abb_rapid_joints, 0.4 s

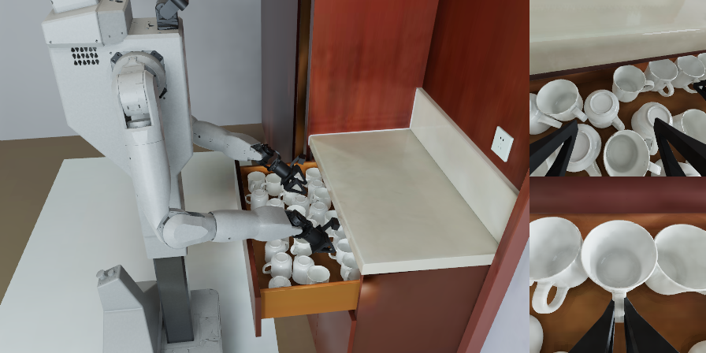R joints -5 -21 25 77 -36 -27 -19, 618 -219 74, 71 0 -70, 0 -100 0, 9. L joints 2 22 -36 -97 38 30 -23, 557 37 184, 75 -27 -61, -27 -96 10, 80. Torso joints -42. Base. Camera 200 -1549 1342, 10 82 -56, 99 -12 0
T_ROB_R: MoveAbsJ [-5.3,-20.8,24.8,76.8,-35.9,-26.6,-19.5], vmax, fine, tool0;
T_ROB_R: g_MoveTo 9.3;
T_ROB_L: MoveAbsJ [2.5,21.7,-35.8,-97.5,38.2,29.9,-23.0], vmax, fine, tool0;
T_ROB_L: g_MoveTo 80.3;
Set_torso [-41.8];
Set_base [0.0,0.0,0.0];

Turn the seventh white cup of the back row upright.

T_ROB_R: MoveAbsJ [-5.4,-20.8,25.0,76.4,-35.9,-26.6,-19.5], vmax, fine, tool0;
T_ROB_R: g_MoveTo 0.0;
T_ROB_L: g_MoveTo 80.5;
